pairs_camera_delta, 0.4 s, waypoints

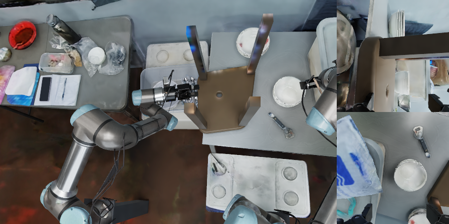R 537 -113 959, 23 -10 97, -94 23 25, 87. L 148 -104 1308, 99 -11 -1, -4 -29 -96, 88. Camera 1313, -19 -27 -94

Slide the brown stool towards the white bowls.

R: position x=+0 y=+0 z=+0 rotation rx=-0.1 ry=-0.4 rz=+0.1 grip=+1 | L: position x=+36 y=+0 z=-4 rotation rx=-0.1 ry=-0.3 rz=+0.1
